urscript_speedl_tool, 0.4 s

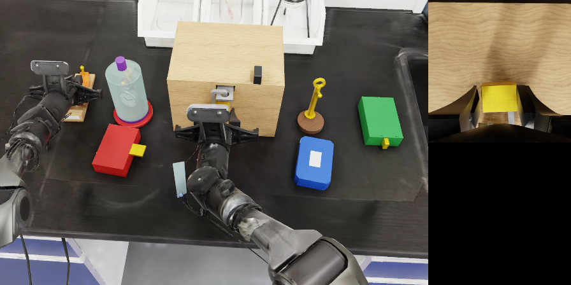R 12 704 561, 8 23 97, -100 1 8, 39. L -341 767 714, 6 40 92, -100 0 7, 0. Camera 816, 0 82 57, 100 0 0

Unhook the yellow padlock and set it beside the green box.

speedl(in_tool([-0.014, 0.001, -0.004, 0.00, 0.00, 0.00]), a=5) # right
rq_move(255) # right
speedl(in_tool([0.000, 0.000, 0.000, 0.00, 0.00, 0.00]), a=5) # left
rq_move(255) # left
